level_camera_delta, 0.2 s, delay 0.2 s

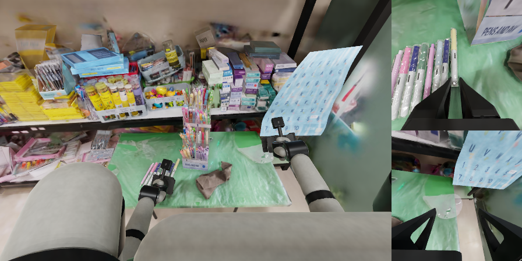R 353 611 527, 15 65 74, 98 -22 -1, 89. L -141 765 414, 20 76 61, 95 -1 -30, 17. Base. Camera 781, -1 71 70, 100 2 0

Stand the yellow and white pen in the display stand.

R500500500500500500499 L499500501500500501501 B500500500
